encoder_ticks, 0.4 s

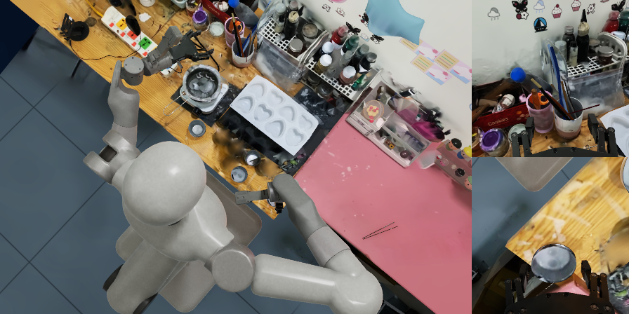R joints 105 58 -131 -132 -1 21 61, 251 -186 51, 1 0 -100, 64 77 0, 70. L joints 4 13 -31 -126 0 50 -49, 457 322 236, 92 -25 -29, -27 -96 -2, 70. Camera 62 -170 1487, 14 13 -98, 66 -75 0
3247,2709,554,552,2037,2290,2737,70,2093,2195,1698,615,2046,2615,1485,70

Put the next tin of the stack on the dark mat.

3205,2711,576,560,2014,2294,2744,56,2093,2195,1698,615,2046,2615,1485,70
